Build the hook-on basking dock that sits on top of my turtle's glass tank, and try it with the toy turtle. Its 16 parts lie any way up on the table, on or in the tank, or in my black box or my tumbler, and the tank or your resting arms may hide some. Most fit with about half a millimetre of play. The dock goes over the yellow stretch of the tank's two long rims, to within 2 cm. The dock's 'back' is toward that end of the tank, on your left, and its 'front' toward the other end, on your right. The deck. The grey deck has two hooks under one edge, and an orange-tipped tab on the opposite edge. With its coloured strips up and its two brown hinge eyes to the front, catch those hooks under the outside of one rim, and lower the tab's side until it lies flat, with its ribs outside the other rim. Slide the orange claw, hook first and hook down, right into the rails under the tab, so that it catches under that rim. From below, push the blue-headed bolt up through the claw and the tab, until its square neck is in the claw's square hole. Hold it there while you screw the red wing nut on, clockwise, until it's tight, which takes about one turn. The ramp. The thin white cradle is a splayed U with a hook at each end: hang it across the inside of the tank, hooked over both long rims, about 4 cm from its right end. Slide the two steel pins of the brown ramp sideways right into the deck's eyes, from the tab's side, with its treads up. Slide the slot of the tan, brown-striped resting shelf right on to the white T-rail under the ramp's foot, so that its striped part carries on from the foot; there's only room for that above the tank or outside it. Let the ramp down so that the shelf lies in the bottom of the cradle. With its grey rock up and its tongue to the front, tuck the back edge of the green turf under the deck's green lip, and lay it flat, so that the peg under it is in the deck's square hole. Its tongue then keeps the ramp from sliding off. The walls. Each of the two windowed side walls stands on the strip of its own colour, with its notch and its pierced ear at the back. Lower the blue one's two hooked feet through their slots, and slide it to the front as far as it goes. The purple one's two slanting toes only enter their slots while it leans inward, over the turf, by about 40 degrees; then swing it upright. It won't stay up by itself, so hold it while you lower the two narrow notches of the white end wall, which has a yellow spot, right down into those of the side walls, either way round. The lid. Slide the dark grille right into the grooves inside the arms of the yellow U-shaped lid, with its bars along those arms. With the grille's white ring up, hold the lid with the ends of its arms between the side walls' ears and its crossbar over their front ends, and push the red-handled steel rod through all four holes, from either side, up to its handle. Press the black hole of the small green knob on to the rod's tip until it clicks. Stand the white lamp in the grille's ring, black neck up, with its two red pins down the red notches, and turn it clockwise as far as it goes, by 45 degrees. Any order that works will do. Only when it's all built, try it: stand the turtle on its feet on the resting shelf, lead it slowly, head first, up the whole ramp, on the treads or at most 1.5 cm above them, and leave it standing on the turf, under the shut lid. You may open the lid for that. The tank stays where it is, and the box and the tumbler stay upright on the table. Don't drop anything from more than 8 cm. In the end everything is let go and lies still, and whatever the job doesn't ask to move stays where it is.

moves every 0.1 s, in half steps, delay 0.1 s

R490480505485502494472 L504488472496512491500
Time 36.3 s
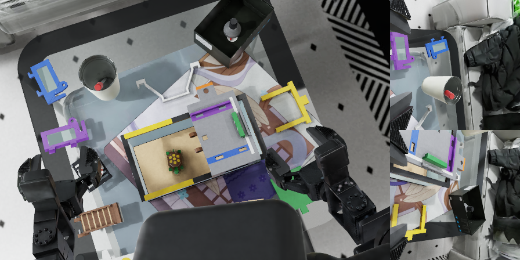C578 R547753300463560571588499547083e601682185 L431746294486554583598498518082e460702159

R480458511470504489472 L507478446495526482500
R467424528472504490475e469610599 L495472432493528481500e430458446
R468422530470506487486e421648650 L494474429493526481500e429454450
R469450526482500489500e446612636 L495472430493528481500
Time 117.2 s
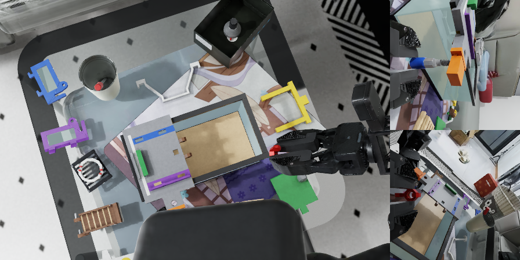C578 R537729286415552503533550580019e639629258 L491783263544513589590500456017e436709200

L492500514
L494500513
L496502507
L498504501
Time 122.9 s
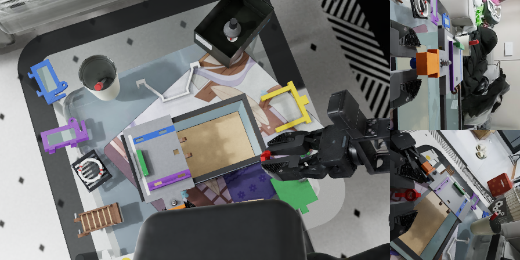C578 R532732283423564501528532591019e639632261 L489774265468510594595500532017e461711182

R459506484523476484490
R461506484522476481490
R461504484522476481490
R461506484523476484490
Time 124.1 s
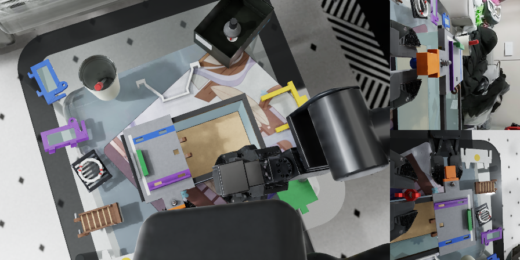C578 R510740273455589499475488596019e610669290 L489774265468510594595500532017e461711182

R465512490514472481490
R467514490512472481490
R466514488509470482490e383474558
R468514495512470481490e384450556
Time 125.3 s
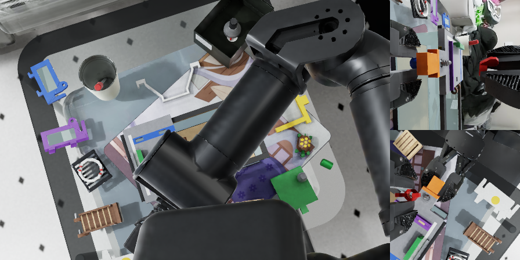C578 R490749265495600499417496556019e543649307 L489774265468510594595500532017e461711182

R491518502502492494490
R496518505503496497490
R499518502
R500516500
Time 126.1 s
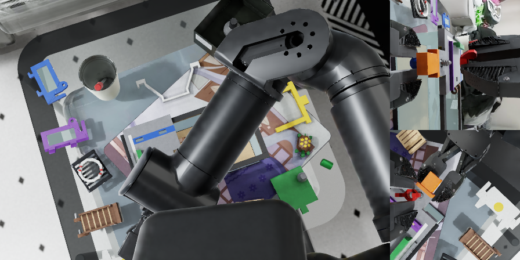C578 R488755264499600500414499551019e536647305 L489774265468510594595500532017e461711182

hold
hold
hold
R501508498
R501514498
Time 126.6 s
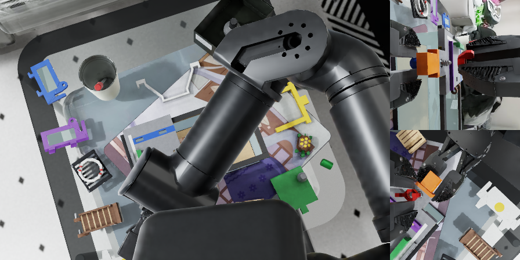C578 R488755265499600501414499551019e535648304 L489774265468510594595500532017e461711182

R501512498
R500510500
R500512500e510522501
R501514498e512526501
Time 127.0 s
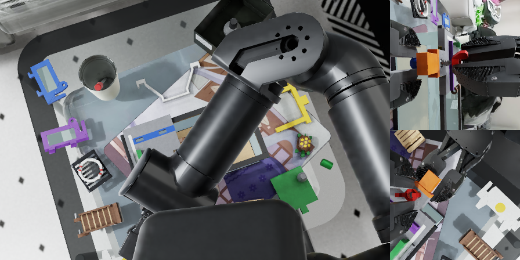C578 R487758265499600501414498551019e535649304 L489774265468510594595500532018e461711182

R506512495
R503510497
R502512501
R501508498
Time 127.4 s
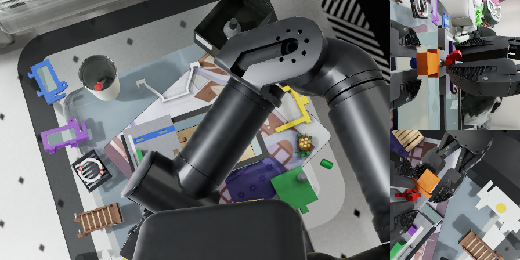C578 R488760265499600501414499551019e536652304 L489774265468510594595500532018e461711182

R501504498
hold
hold
R501502498499528502490
R501502498499556502490
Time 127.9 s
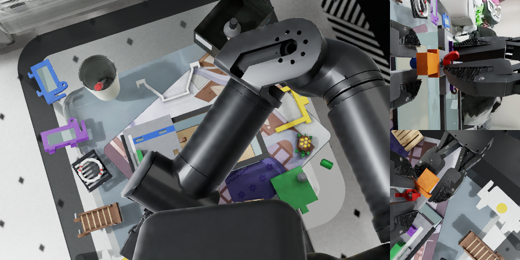C578 R488760265498600501418498557019e537657303 L489774266468510594595500532018e461711182

R499500496498566499490
R499500496496568499490
R499500498496570499490
R501502498496576499490
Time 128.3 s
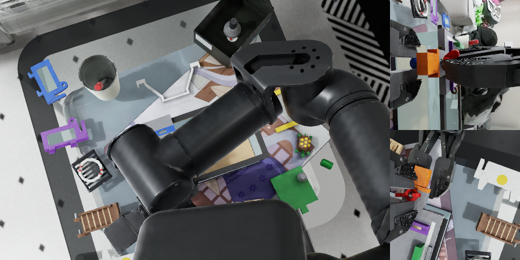C578 R488760265498600502448497585019e542670300 L489774266468510594595500532018e461711182

R501502498496582499490
R502502499496584499490e536490519
R502502499499574498490e540498514
R502502499500564500490
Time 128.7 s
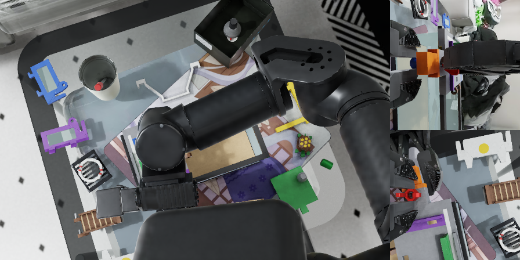C578 R488760265499600501502499600019e549673301 L488774265468510594595500532017e461711182

R501502496500564500490
R501500496498564499490
R501500496498564501490
R501500496499564502490e542514498
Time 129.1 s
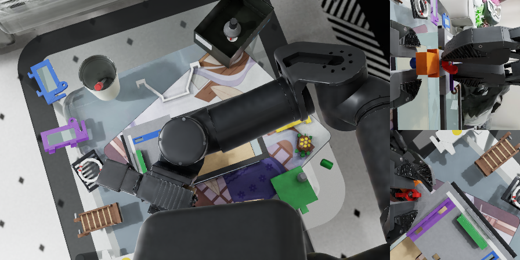C578 R488761265500600501548499588019e558678300 L488774266468510594595500532017e461711182

R499500496499564502490e534510497
R501500496500564500490
R501500496498564499490
R501500496498564501490e524524482
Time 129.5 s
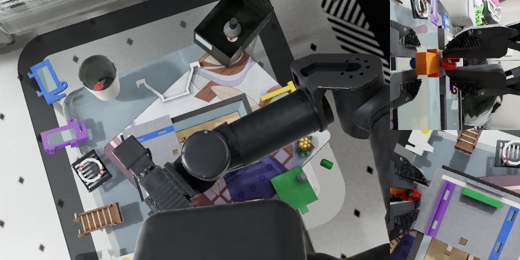C578 R488761265501600501583499556019e565683297 L488774266468510594595500532017e461711182

R501500496499564502490e517520484
R501500498500564500490
R501500496498564499490
R499500496499564502490
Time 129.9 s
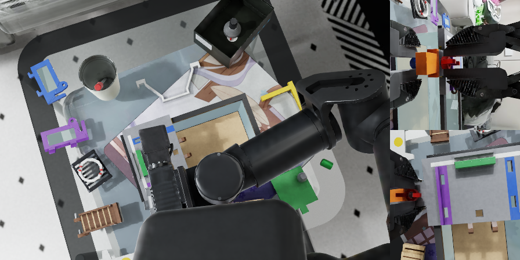C578 R488761265501600500599499511019e567688293 L488774266468510594595500532017e461711182

R499500498499564502490
R501500498500564500490e462494503
R501500498500562500490e453492503
R501500498500562500490
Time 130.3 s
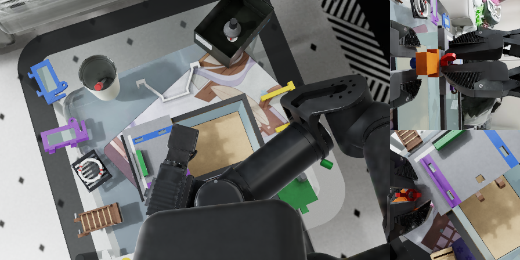C578 R488761265501600500593500463019e562689292 L489774266468510594595500532017e461711182

R501500498500536500490
R501502498500508500490
hold
hold
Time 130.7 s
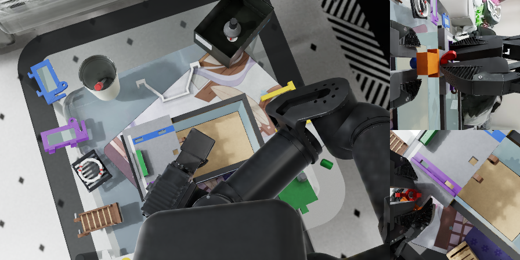C578 R488761264500600500586500449019e558689291 L489774266468510594595500532017e461711182

R501500498500500500538
R501500498500500500538
R500500500500500500534
R500500500500500500516
R500500500500500500505
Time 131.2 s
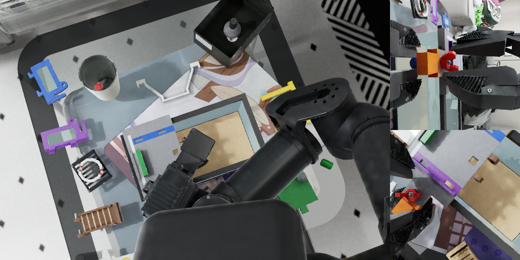C578 R488761264500600500586500449055e558689291 L489774266468510594595500532017e461711182

hold
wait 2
R501500498500460500500
R501500498500420500500
R500494506500408500500
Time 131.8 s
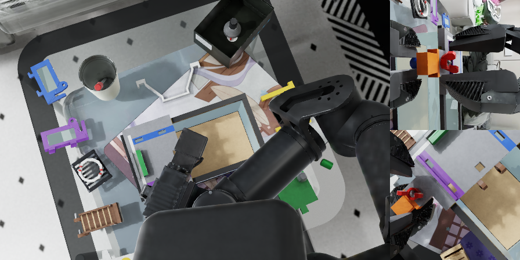C578 R488762263501600500597499476056e560685295 L489774266468510594595500532017e461711182

R498492508502408501500e501424554
R499496510502408501500e485418550
R502498515504406501500
R502498515504408501500
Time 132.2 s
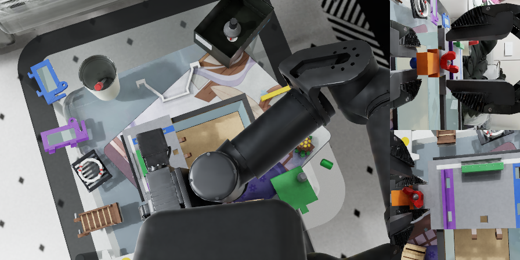C578 R488761263499600499590501544056e559672303 L489774266468510594595500532017e461711182

R502500513502408499500
R502500513502408499500
R502498515504408499500e450468500
R502498515504408499500e452484492
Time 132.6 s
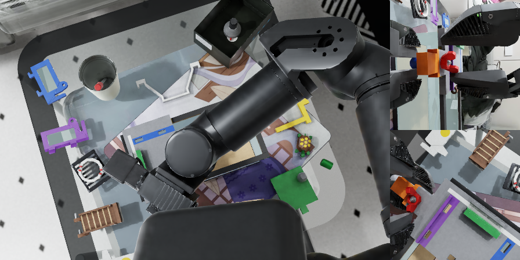C578 R489761264500600500540500592056e549660306 L489774266468510594595500532017e461711182

R496498507500410500500
R498496508501408498500
R499496510502408499500e457500483
R498496506502410499500e473512484
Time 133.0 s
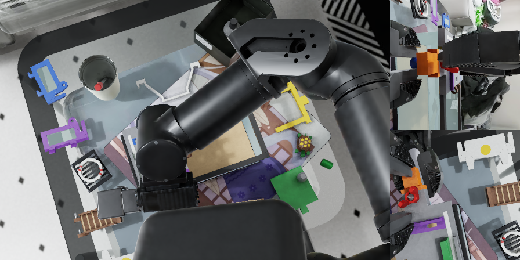C578 R488762266500600501471499596056e539657304 L489774266468510594595500532017e461711182

R498496491498410499500
R500492485498406499500
R506494493501400498500
R510496495501432498500
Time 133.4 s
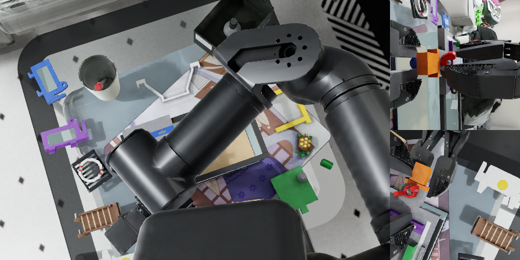C578 R486762266498600500423498564056e535655303 L489774266468510594595500532017e461711182

R515496492501464496500e499476504
R512498495501492498460
R503498497498500499460
R501498498500500500460e498492501
